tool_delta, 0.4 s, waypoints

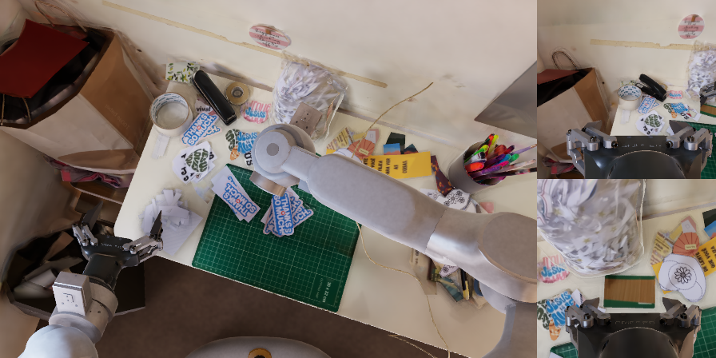R 58 1080 290, 14 96 23, 86 -1 -51, 95. L -236 926 167, 14 55 82, 99 -1 -17, 102. Camera 1103, 0 97 23, 100 0 0

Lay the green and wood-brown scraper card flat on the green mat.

R497498523499499502501
